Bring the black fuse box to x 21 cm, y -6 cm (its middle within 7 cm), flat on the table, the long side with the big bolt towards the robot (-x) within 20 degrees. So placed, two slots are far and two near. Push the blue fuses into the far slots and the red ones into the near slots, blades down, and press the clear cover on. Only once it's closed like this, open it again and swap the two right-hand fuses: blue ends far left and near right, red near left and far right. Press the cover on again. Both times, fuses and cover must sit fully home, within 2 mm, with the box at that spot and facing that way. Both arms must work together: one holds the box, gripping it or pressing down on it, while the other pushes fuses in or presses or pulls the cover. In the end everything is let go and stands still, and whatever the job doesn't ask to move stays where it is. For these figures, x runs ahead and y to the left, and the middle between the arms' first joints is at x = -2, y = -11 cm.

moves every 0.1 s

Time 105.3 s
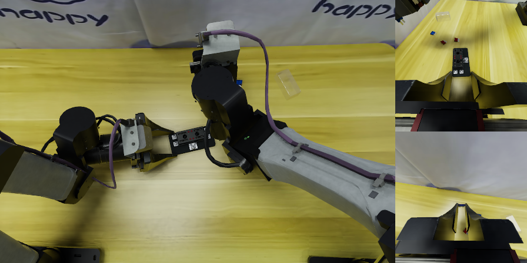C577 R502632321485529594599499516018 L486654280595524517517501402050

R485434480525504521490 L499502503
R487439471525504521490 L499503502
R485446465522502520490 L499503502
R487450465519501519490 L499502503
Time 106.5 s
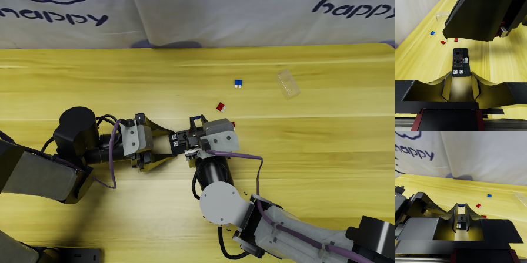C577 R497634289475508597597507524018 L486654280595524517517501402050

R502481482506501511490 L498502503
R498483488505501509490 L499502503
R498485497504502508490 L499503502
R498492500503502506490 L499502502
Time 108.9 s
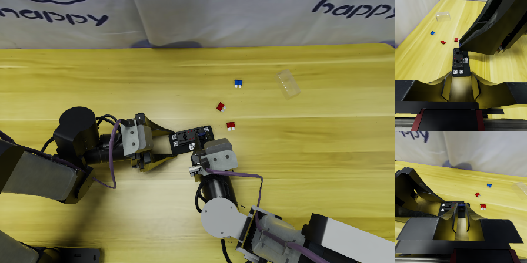C577 R499645284476511596597501524018 L486654280595524517517501402050

R496489502502501504490 L499502502
R496489502502500504490 L499502503
R496490502502500504490 L498503503
R497492501501500503490 L498502503
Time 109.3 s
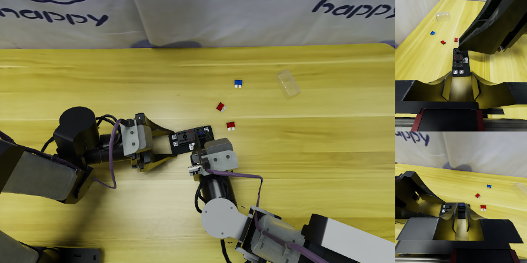C577 R499644284476510597597502523018 L486654280595524517517501402050

R498494501 L499502502
R499495501 L499502502
R499498500 L499503502
L499502503
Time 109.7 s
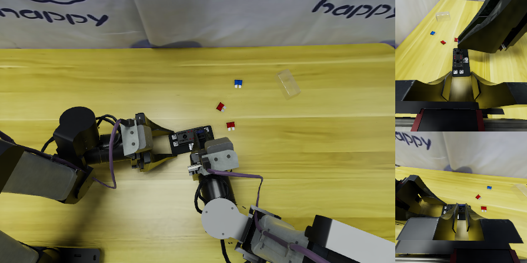C577 R499642284476509597597504523018 L486654280595524517517501402050

L499502502
L499503502
R499502503 L499503502
R499503505 L499502503
R498504508499500498490 L498503503
R498507509 L498503503
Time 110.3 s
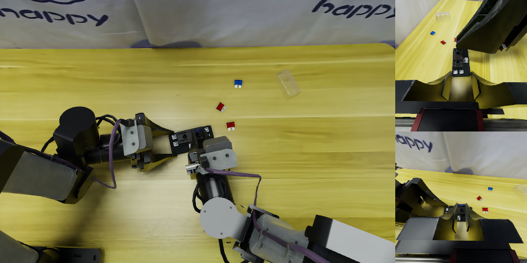C577 R497641285476507597597506523018 L486654280595524517517501402050

R498510508498500496490 L499502502
R501513507498500495490 L499502502
R503515504498499494490 L499503502
R504517502497499494490 L499502502
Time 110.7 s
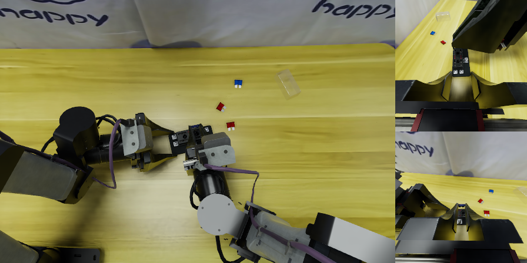C577 R496639287477506597597507523018 L486654280595524517517501402050

R504517502497499494490 L499502502
R504517502497499494490 L499503502
R504517502497499494490 L499502503
R503516501497499494490 L499502502
R502514499498499495490 L499503502
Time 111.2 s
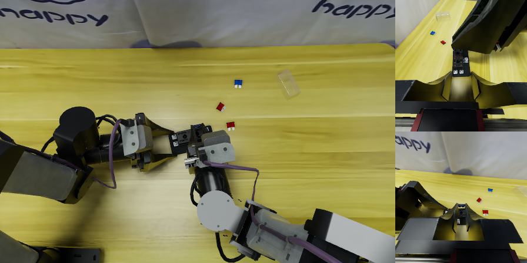C577 R497642287477508597597504522018 L486654280595524517517501402050

R501509499499499497490 L499502503
R500504499 L498502503
L498502503
L499502502
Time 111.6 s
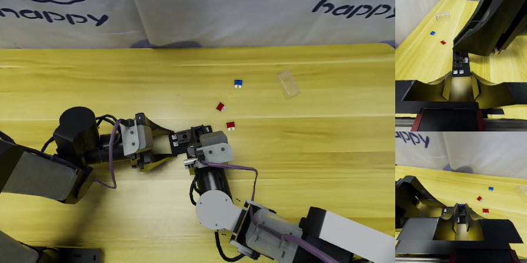C577 R497644287477510597597502523018 L486654280595524517517501402050

L499503502
R501504500500500499490 L499503502
R502508499499500498490 L499502502
R503512499499500497490 L499502502
R503512499499500497490 L499503502
R504511498498500497490 L499502503
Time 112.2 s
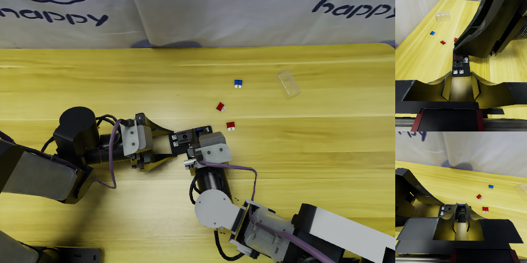C577 R498647287477511597597500523018 L486654280596524517517501401050

R503510498498500497490 L499502502
R504512497498500496490 L499502503
R504512497498500496490 L499502503
R505515497498500495490 L499502503
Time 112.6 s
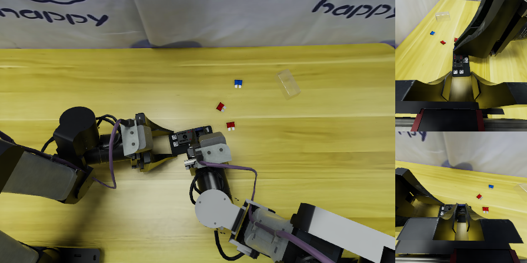C577 R498647287477511597597500523018 L486654280596524517517501401050

R507517496497500494490 L499502503
R508519496497500494490 L499502502
R508519495497500493490 L499502503
R508519495496500493490 L499502503
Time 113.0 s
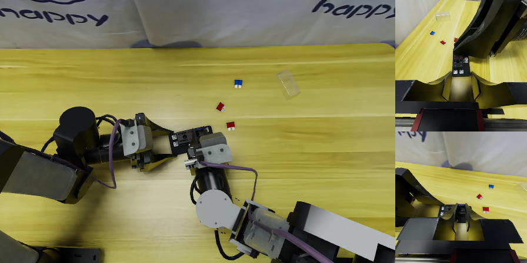C577 R498647287477511597597501523018 L486654280596524517517501401050

R508518495496500493490 L498502503
R508518495496500493490 L499502503
R508518495496500493490 L499502502
R508518495496500493490 L499502502
R507517495496500493490 L499502503
R507516496497500493490 L499502503
R508517497497500493490 L499502502
R508517498497500493490 L499502502
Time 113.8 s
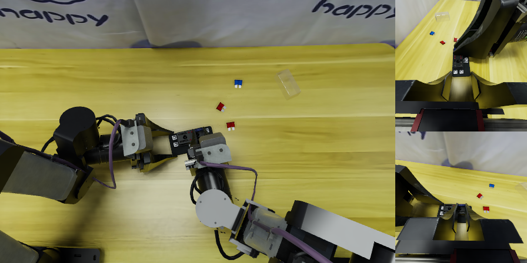C577 R498648287477511597597500523018 L486654279596524516517501401050

R507515498497500494490 L499502503
R507515499497500494490 L499502503
R508517499497500493490 L499502503
R508518500497500493490 L498502503
R507517498497500493490 L498502503
R506517497496499492490 L499502503
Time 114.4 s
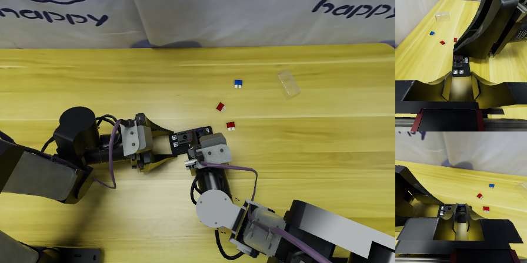C577 R498648287477511597597500523018 L486654279596524516517501401050

R506517497496499492490 L499502502
R506518497496499492490 L499502502
R506517497496499492490 L499502502
R506517497496499492490 L499502502
R506517497496499492490 L499502503
R506518497496499492490 L499502503
R506518497496499492490 L499502502
R506517497496499492490 L499502502
R504510498498500495490 L499502502
R501502499499500499490 L499502502
R501502499499500499514 L499502503
R501502499499499499507 L499502503
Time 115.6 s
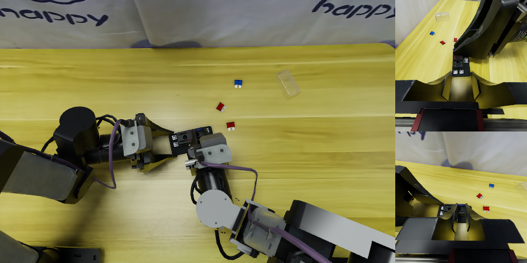C577 R498648287477511597597500523023 L486654279596524516517501401050

R501501499499499499505 L499502503
L499502502
R497477501502499505500 L499502502
R493453502505499511500 L499502502
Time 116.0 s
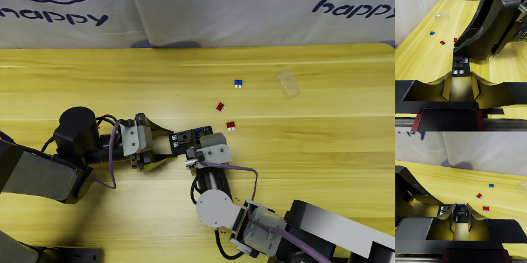C577 R498648287477512597597500523025 L486654279596524516517501401050

R490442518503500512500 L499502503
R485432535502501515500 L499502502
R486444548497503513508 L499502503
R488461550493502509508 L499502503
